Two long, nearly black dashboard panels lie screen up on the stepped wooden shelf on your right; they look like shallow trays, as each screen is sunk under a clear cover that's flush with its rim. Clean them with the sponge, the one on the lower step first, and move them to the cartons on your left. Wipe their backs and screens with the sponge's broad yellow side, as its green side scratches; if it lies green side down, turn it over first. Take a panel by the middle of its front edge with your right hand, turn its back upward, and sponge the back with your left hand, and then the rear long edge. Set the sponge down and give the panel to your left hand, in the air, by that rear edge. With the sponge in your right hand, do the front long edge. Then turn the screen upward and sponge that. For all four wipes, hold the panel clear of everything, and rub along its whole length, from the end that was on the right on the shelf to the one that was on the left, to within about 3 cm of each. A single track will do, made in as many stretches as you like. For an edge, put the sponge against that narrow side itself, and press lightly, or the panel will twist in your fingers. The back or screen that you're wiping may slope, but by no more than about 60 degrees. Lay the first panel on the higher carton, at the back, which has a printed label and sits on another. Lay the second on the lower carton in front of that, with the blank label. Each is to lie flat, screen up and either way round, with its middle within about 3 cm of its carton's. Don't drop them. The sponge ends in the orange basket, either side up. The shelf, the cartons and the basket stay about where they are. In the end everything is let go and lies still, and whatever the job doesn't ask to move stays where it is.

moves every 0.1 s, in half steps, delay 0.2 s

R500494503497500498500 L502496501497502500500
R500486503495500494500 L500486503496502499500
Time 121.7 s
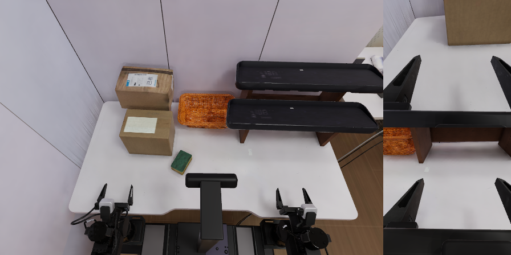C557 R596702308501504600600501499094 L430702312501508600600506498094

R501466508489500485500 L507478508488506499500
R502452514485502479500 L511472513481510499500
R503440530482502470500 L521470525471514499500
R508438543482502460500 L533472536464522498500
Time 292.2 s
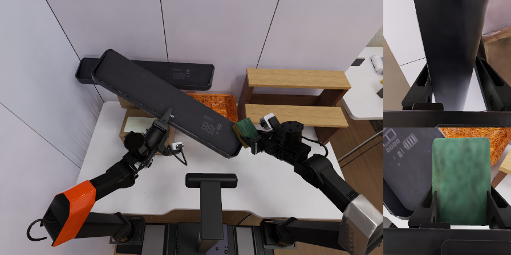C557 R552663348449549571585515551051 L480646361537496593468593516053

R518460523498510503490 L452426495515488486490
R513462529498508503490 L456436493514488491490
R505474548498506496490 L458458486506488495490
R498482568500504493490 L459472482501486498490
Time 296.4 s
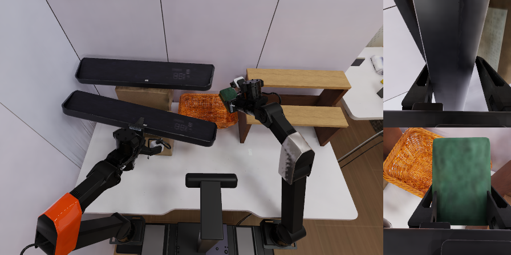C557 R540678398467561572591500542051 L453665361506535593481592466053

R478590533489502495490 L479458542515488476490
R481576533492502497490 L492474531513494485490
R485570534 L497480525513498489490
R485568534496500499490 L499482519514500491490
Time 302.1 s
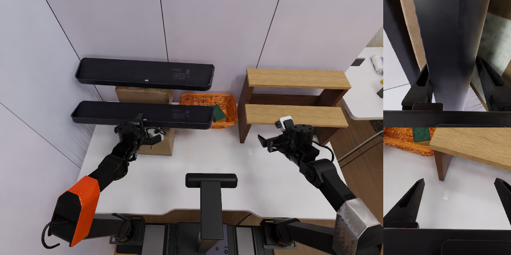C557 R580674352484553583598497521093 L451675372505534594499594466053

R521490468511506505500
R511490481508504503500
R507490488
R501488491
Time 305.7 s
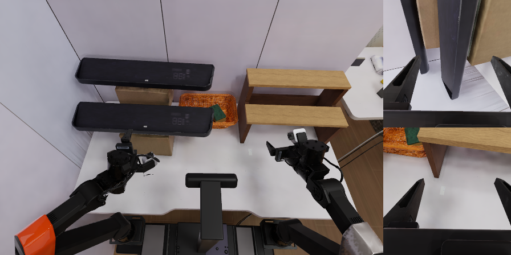C557 R584675346487548587599501515093 L448666341502535594501594465094

R500490493 L502498497
R502488494 L502498497
R502488494
R500490493
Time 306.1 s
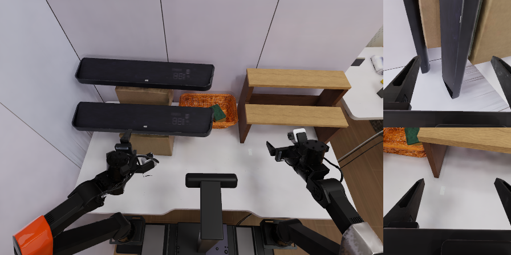C557 R584675346487548587599501515093 L448665341503534594502594466094

R500490493
R502488494
R502488494
R500490493
R500490493
R500488493
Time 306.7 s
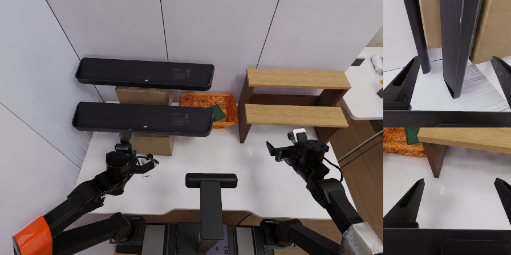C557 R584675346487548587599501515093 L448665341503534594500594466094

R502488494
R502488494
R502490494
R500490493
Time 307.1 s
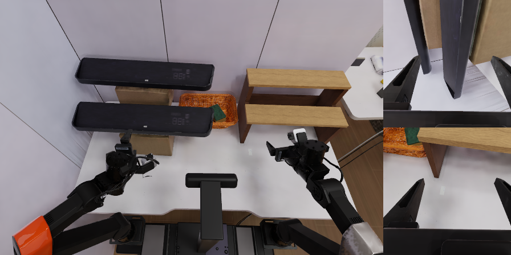C557 R584675346487548587599501515093 L448665341504534594499594466094

R500490493
R502488494
R502488494
R500488493
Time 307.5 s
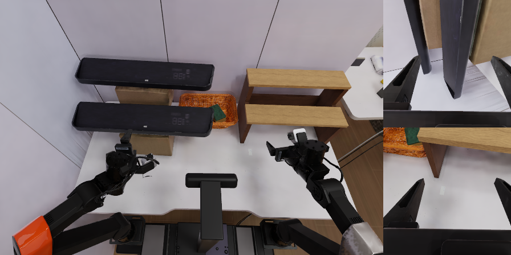C557 R584675346487548587599501515093 L448665341504534594499594466094

R500490493
R502490494
R502490494
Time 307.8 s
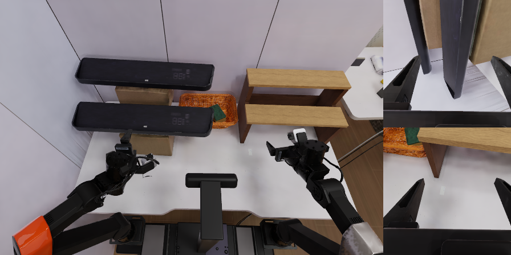C557 R584675346487548587599501515093 L448665341504534594499594466094

done
